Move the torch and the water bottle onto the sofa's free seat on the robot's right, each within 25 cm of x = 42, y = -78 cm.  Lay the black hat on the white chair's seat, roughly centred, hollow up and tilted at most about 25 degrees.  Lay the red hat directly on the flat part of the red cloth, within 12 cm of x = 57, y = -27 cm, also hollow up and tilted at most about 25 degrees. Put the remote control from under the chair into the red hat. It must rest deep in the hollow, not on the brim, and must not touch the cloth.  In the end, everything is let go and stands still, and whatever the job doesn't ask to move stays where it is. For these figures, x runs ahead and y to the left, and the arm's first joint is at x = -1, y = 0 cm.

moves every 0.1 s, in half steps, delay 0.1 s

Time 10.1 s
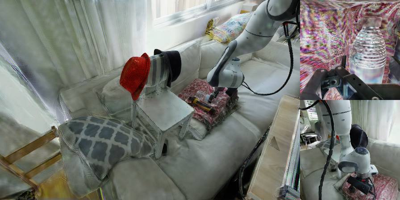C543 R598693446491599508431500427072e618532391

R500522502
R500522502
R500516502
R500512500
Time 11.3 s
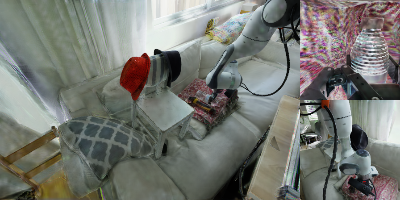C543 R598697447493599507432500426059e617536391

R498500498498502500460
R498500498498502500460
R498500498
R498500498
R498500498
R498500498
R498500498
R498500498
R498500498
R498500498
R498500498
R498500498
R498500498
R498500498
R500476498
R502450498
R510424497500504500490
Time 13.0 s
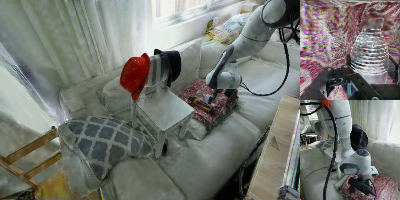C543 R598696447493599507432501426059e616535391

R518402495
R541378491498510500490
R563362488496512500490
R593362487496518500490
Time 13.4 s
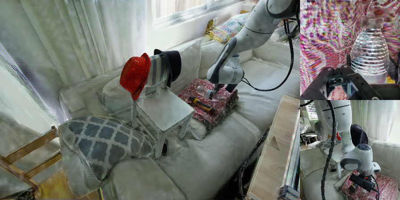C543 R600686451494599510431503428059e617527390

R617368488496524500490
R621394486498524502490
R613420484498524502490
R601440483498522504490
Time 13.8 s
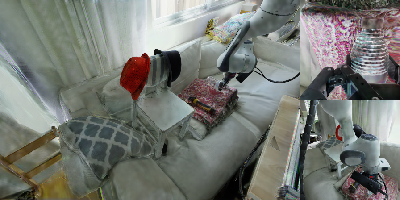C543 R616671454496599512424505435059e624513388

R571456481498516502490
R569466485498516502490
R572472491500518502490
R582476496500522504490
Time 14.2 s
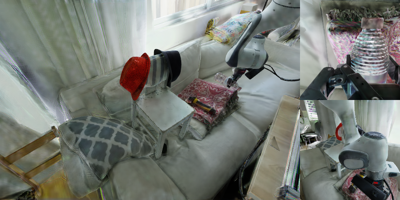C543 R629666455498599512419505442059e631508387

R570478495500518504490
R574486499502522504490
R576492501504524502490
R583500506504526502490
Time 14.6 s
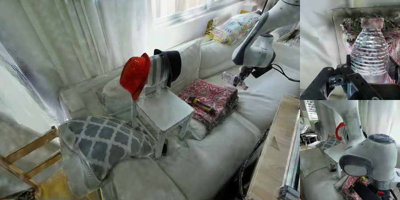C543 R641665456499599513414506449059e636508388

R567500507506522502490
R567514513506524502490
R572528519508528501490
R578540523510532499490
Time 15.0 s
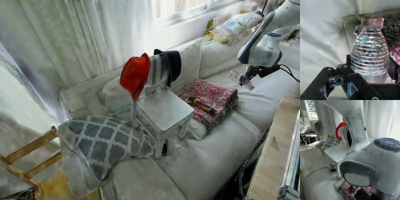C543 R652666457501599513409506459059e641509389

R566538519508526499490
R566546521508526499490
R566552523510528499490
R572558527512532497490
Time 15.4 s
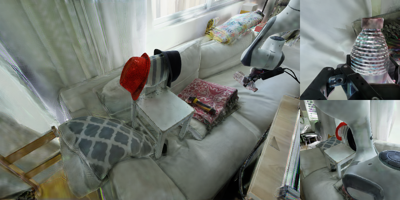C543 R662671459503599515405508470059e645515391

R560550524510526497490
R560556524510526497490
R562560526510528499490
R568568527510530499490
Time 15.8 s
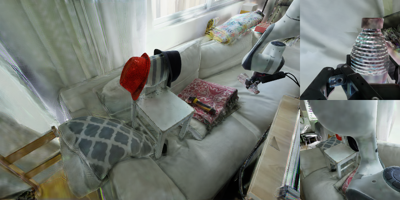C543 R670679461507598516402510481059e647523394

R560558522510526499490
R560564522510526497490
R560568522510526497490
R564574526510528497490
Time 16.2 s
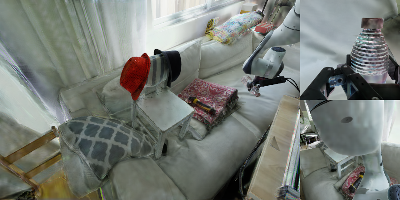C543 R678687463510598517401511493059e649533395

R552564520510522499490
R552570520508522499490
R552576520508522499490
R556580520508522499490
